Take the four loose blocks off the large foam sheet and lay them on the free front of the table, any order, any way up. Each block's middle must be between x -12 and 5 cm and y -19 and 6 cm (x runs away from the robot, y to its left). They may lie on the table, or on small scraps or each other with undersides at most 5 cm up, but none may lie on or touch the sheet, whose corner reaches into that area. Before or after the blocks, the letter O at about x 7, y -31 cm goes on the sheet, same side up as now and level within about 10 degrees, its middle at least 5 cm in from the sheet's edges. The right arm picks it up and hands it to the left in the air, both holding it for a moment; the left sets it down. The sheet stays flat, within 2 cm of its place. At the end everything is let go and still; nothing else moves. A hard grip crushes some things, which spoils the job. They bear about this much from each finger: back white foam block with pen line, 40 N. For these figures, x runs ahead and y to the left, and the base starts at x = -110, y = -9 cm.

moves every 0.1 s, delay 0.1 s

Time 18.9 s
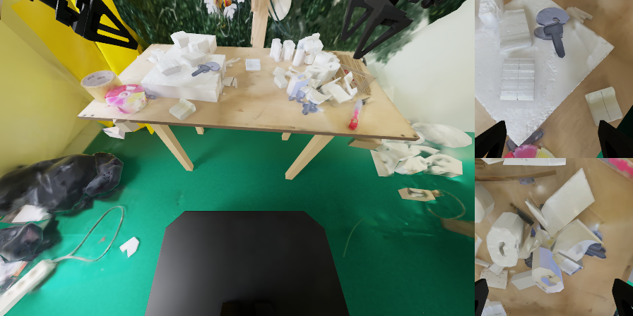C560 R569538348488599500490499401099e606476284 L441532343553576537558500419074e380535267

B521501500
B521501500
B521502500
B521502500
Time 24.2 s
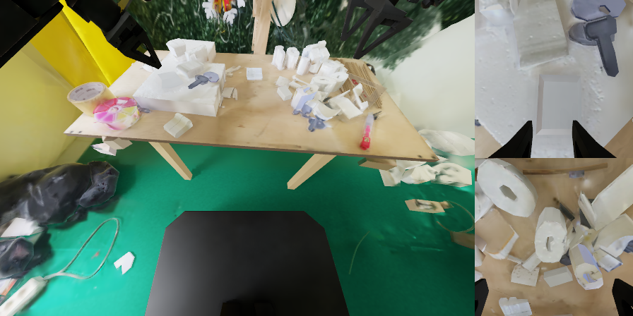C561 R565538351488599501489499401099e603476287 L443545351535590526558501419031e379518278

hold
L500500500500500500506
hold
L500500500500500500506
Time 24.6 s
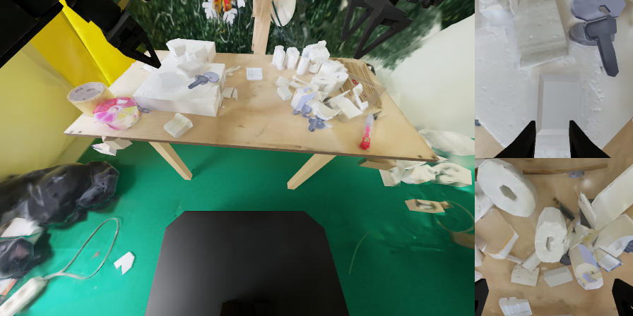C561 R565538351488599501489499401099e603476287 L443545351535590526558501419026e379518278

L500500500500500500506
hold
L500500500500500500506
hold
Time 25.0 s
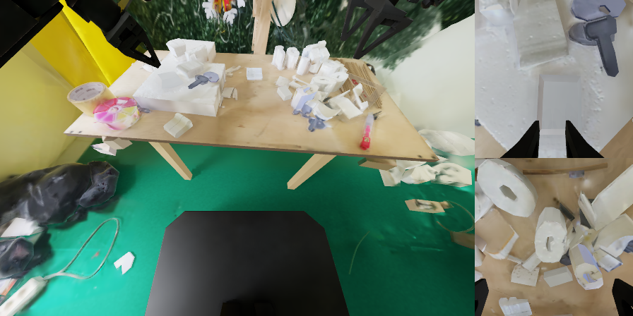C561 R565538351488599501489499401099e603476287 L443545351535590526558501419020e379518278

L500501500500500500506
L500500500500500500506
hold
L500499500500500500506
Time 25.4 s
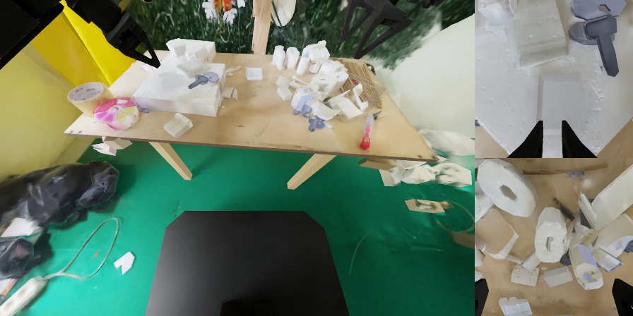C561 R565538351488599501489499401099e603476287 L443546351535590526558501419014e379518278

hold
L500499500500500500506
L500500500500500500506
hold
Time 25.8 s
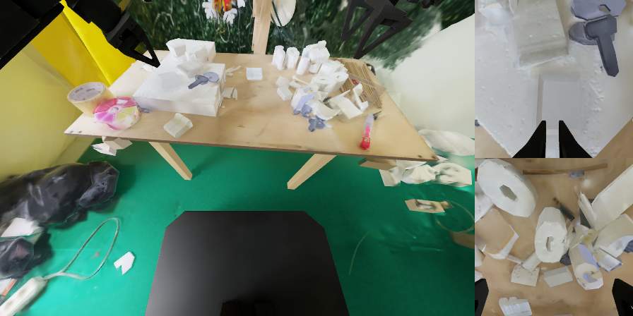C561 R565538351488599501489499401099e603476287 L443546351535590526558501419009e379518278

L500499500500500500506
hold
L500499500500500500506
L500499500500500500506
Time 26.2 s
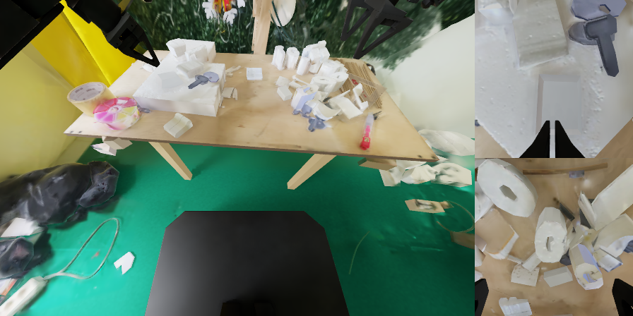C561 R565538351488599501489499401099e603476287 L443546351535590526558501419003e379518278

hold
L500499500500500500506
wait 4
L500501499500500500540
L500501498500500500540
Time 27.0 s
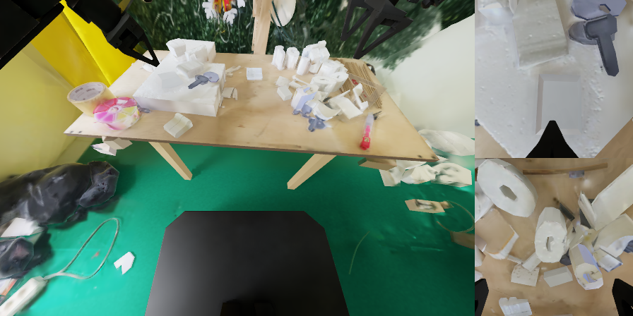C561 R565538351488599501489499401099e603476287 L443546351534590526558501419005e379518278

L500502497499501500540
L499504496499501500540e497484496
L499506495499501500531e497481495
L494506495499501502516
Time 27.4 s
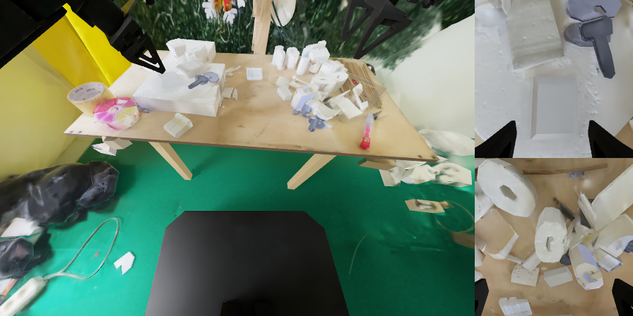C561 R565538351488599501489499401099e603476287 L444547350536590524558499418064e378516278

L499506496
L500509497
L500509497e499491497
L499511496e499489497
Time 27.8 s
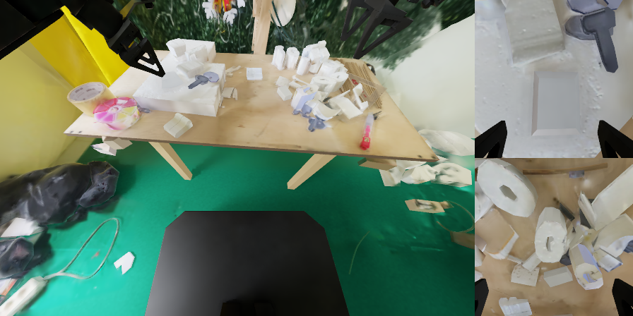C561 R565538351488599501489499401099e603476287 L443549350536590524557499418073e378514277

L498507497
L499503498
L500506498
L500509498
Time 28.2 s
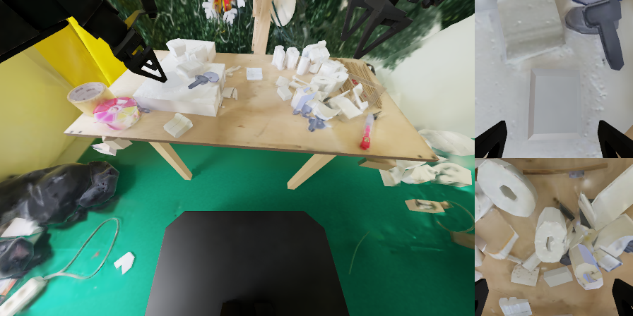C561 R565538351488599501489499401099e603476287 L443551349536590524557499418073e378512276

L499510498
L499512497e500495499
L499512497e500494499
L498506497
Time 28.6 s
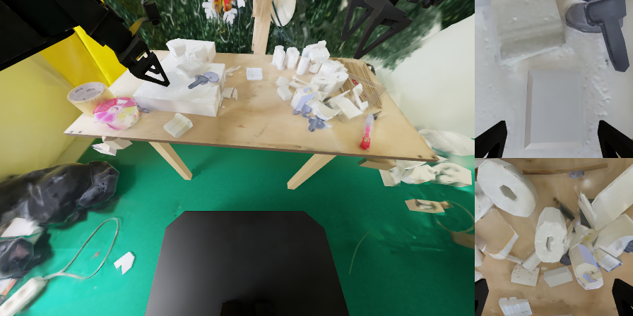C561 R565538351488599501489499401099e603476287 L443555349536590523557498418073e378512276

L500502498
L500503499
L499504499
L498506498
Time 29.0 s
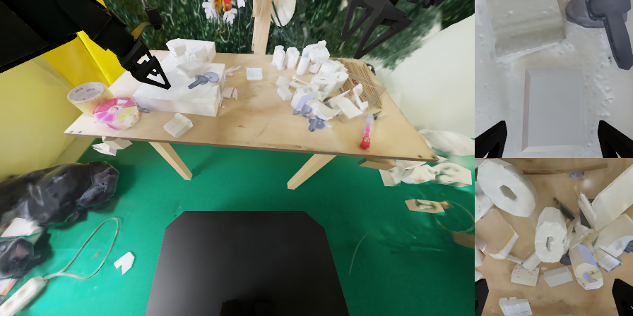C561 R565538351488599501489499401099e603476287 L443556349536590524557499418073e378511276

L498506498
L498508498
L499509498
L499509497
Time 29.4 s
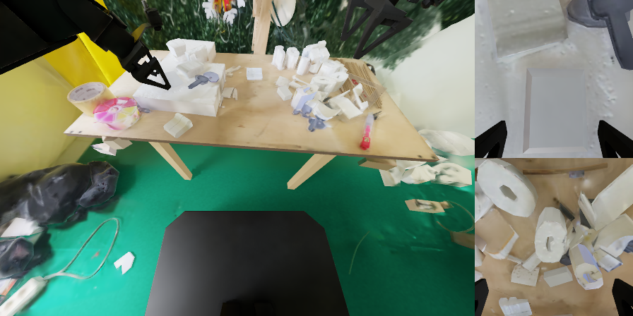C561 R565538351488599501489499401099e603476287 L443557349536590524557499418073e378511276

L499508498
L499508498e500497500
L499509497e500497500
L500500500500500500500
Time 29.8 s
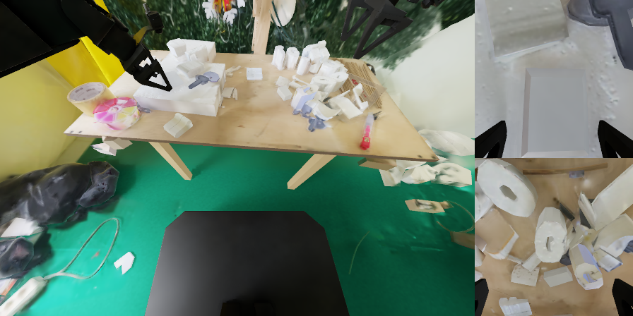C561 R565538351488599501489499401099e603476287 L443558350537590525557500418073e378511276

L500500500
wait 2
L500501499500500501495
L500502499500500501495
L500501499500500500494
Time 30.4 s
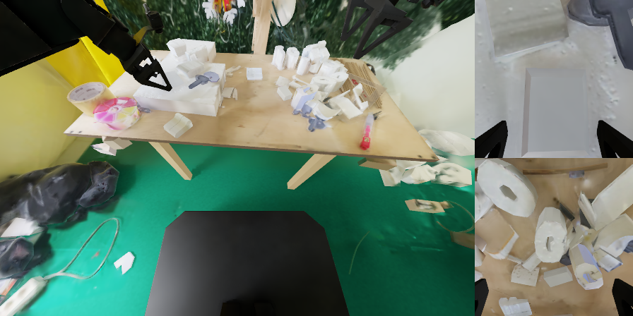C561 R565538351488599501489499401099e603476287 L443558350536590525557500418070e378510276

L500502499500500500494
L500501499499500500495
L500501499499500501494
L499501500500500501494
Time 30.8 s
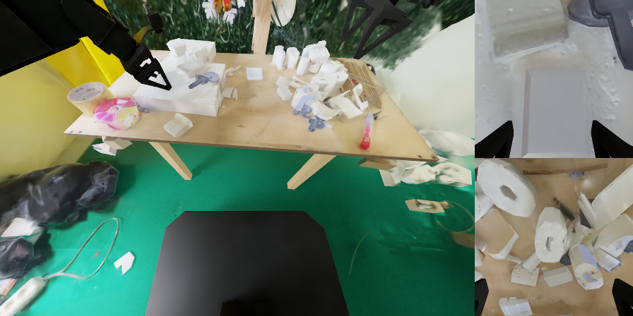C561 R565538351488599501489499401099e603476287 L443558350537590525557500418062e378510276

L500501499500501500494
L501500499500500500494
L500500500500500500494
L501500499500501500494
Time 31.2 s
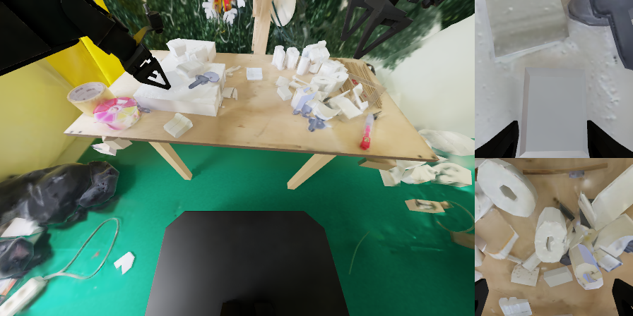C561 R565538351488599501489499401099e603476287 L443558350536590525557500418053e378510276

L500500500500500500494
L500500500500500500494
L500500500500500500494
L500500500500500500494
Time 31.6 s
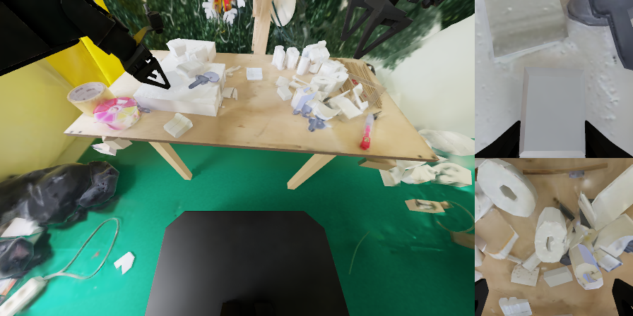C561 R565538351488599501489499401099e603476287 L443558350536590525557500418047e378510276

L500500500500500500495
L500500500500500500495
L500500500500500500507
hold
hold
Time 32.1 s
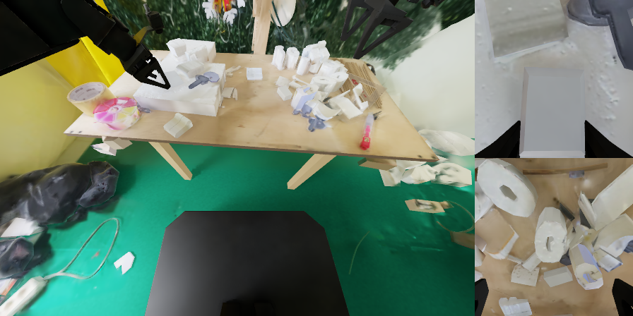C561 R565538351488599501489499401099e603476287 L443558350536590525557500418047e378510276

hold
L499497500
L499493500499500501500
L498486499
L499480500
L499472502
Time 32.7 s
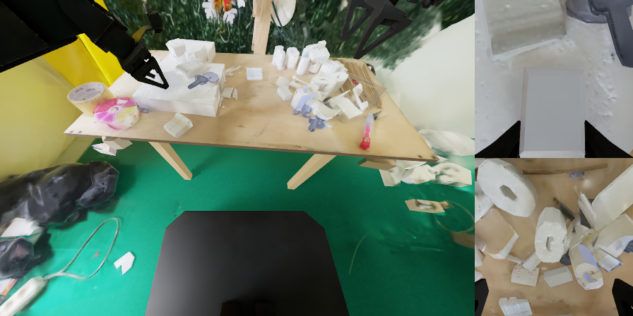C561 R565538351488599501489499401099e603476287 L443557349535591523557499417047e378509276

L499467503
L499476504
L501484504
L500491503
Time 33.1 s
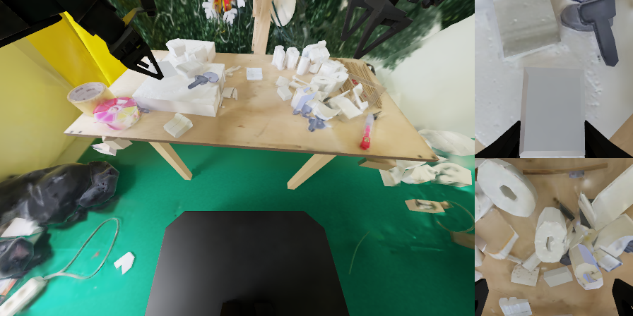C561 R565538351488599501489499401099e603476287 L442550348534591522556499417047e378507276

L500492503
L500492503
L500492503
L500493503
L500495502
L500497501
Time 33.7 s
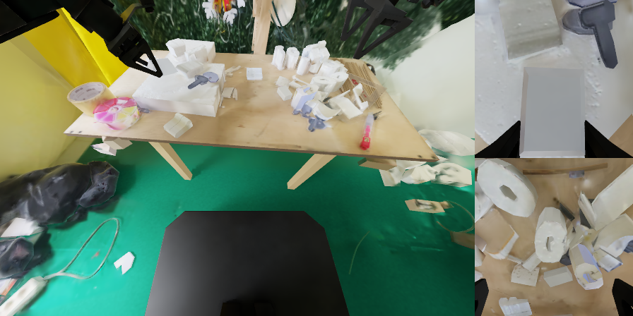C561 R565538351488599501489499401099e603476287 L442549349535591523556500417047e378507275

L500498501
hold
hold
hold
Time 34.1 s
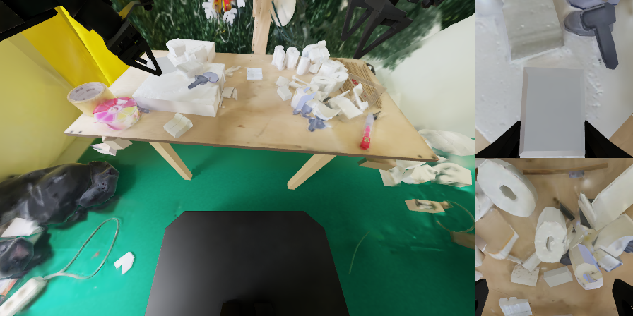C561 R565538351488599501489499401099e603476287 L442548349535591524557500418047e378506275

hold
L507500496
L513500493
L526501486
L535501481
L537502479500505501500
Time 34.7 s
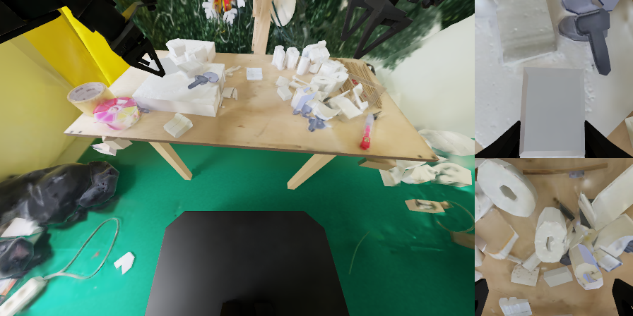C561 R565538351488599501489499401099e603476287 L446548347534591525560499420047e378506276

L539502478500506501500
L538502479500503501500
L540503477500504500500e511492513
L529502483501505500500e509491510
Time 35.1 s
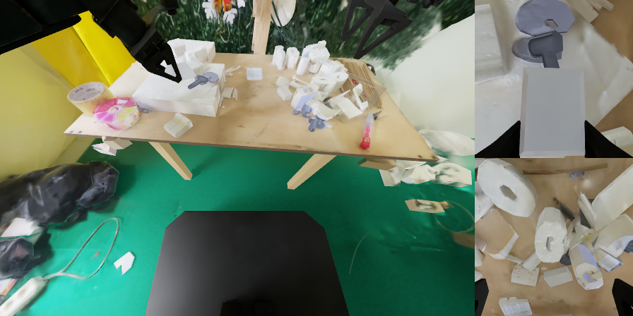C561 R565538351488599501489499401099e603476287 L459548341535590524559499419047e381506279

L525504483500504502500
L529506482
L540507476499504501500
L529505481500505501500
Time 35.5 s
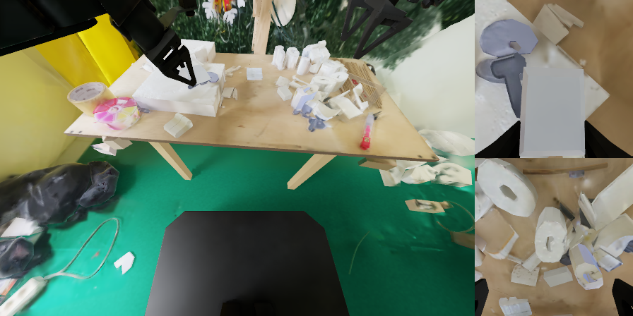C561 R565538351488599501489499401099e603476287 L469548336535590525559499419047e384504283

L525505482500504501500
L528505482
L539505476500504502500
L528505481500505502500
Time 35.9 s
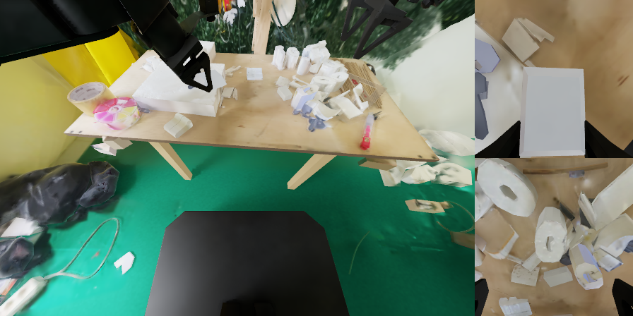C561 R565538351488599501489499401099e603476287 L479549330535590525559499419047e389503288

L525504482500505501500
L527505483
L537505476499504501500
L527505480499505501500
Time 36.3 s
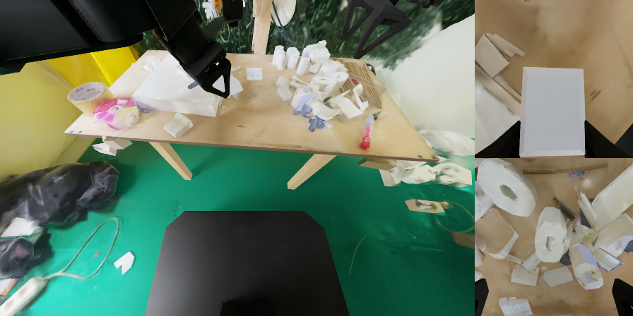C561 R565538351488599501489499401099e603476287 L489549325535590524558500418047e397502295

L524504482500503501500
L526504483
L538504475500505501500
L526504480500505501500
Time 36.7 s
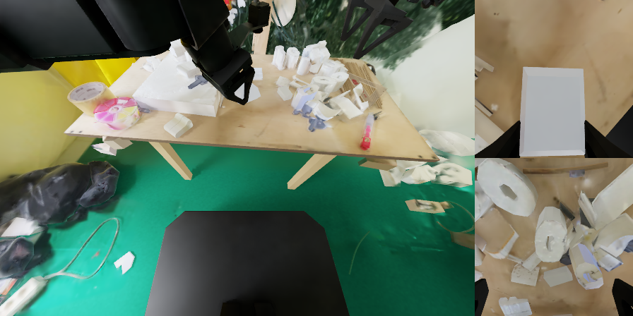C561 R565538351488599501489499401099e603476287 L500550320535590524557499418047e406501301

L522506484500503501500
L525508483
L529509480500504501500
L523517481500505501500
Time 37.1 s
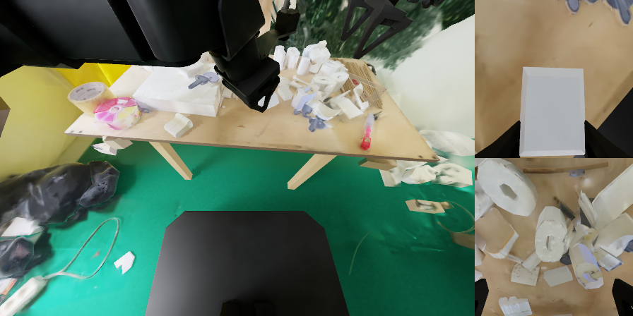C561 R565538351488599501489499401099e603476287 L510550314536590524556500417047e417501307

L515525487
L508535490
L505538489498503502500
L500532493
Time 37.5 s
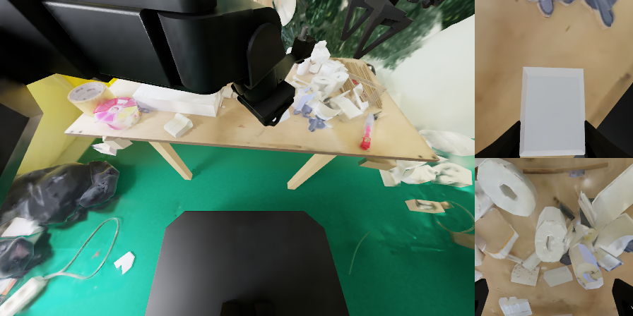C561 R566538351488599501489499401099e603476287 L515558311536590524555500416047e424505310

L500525494e503521503
L501518495e502518503
L501517493
L501510496499501500530
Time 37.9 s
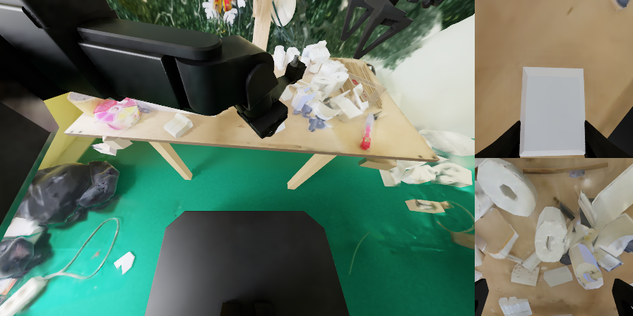C561 R565538351488599501489499401099e603476287 L515566311535591523555500416047e425511311

L501506496499501500530
L500505497499501500520
L500505497
L500505497
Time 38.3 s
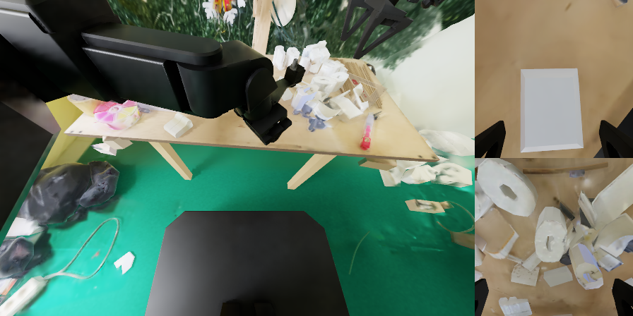C561 R565538351488599501489499401099e603476287 L515566311536591523554500416076e425512311

L500505497
L500503498
L499497498
L498491498
